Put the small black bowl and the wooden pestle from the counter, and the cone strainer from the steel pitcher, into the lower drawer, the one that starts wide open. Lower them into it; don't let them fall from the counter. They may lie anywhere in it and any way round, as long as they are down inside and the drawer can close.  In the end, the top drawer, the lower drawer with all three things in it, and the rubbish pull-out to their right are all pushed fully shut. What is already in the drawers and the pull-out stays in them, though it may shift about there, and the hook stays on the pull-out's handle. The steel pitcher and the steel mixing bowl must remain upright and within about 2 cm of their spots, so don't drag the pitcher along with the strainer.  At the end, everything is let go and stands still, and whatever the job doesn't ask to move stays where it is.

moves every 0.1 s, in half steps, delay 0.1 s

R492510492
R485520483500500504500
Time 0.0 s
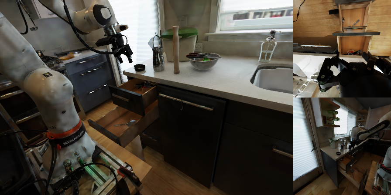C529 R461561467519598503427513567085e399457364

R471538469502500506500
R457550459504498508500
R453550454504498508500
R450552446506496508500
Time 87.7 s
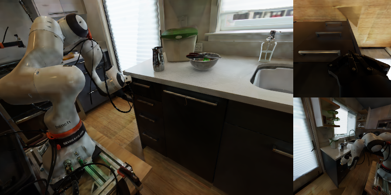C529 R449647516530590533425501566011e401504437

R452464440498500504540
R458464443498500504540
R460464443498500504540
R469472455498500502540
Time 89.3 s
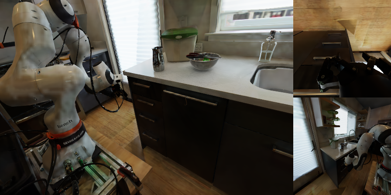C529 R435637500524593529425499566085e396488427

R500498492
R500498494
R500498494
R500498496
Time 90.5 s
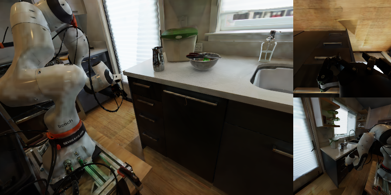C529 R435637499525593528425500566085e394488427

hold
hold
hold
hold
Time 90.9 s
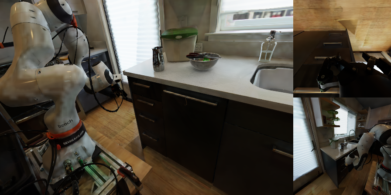C529 R435637499525593528425500566085e394488427

hold
hold
hold
hold
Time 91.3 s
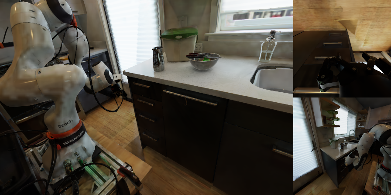C529 R435637499525593528425500566085e394488427

done
